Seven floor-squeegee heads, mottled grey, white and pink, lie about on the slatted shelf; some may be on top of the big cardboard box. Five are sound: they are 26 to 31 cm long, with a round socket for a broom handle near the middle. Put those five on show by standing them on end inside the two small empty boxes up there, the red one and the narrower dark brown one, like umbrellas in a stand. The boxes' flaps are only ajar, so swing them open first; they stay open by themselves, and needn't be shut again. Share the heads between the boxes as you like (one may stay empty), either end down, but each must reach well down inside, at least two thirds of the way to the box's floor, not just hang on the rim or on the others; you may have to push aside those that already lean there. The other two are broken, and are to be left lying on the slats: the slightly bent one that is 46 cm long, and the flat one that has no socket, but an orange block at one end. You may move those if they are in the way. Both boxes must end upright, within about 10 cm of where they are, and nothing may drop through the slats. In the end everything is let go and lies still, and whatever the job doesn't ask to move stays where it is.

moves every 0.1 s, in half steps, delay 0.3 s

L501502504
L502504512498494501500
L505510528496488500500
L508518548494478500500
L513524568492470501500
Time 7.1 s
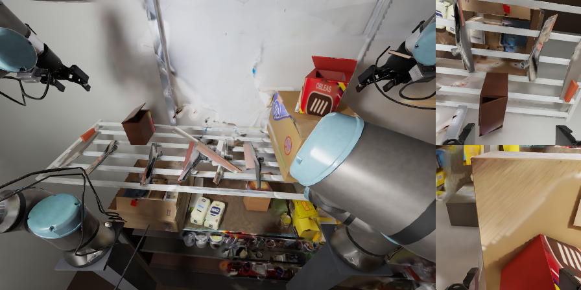C541 R638565402504588547400502503088 L374565409499587548400500499087

L519532587490462502500
L527542603490454502500
L533552618491448504500
L542562630493442505500
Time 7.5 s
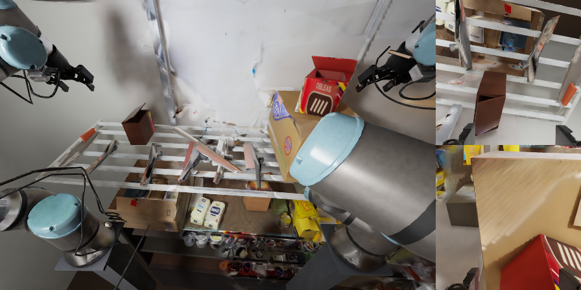C541 R638565402504588547400502503088 L375567416494589545401499489087

L550572639495438508500
L557582647500436511500
L565592651503434514500
L573602650508434516500
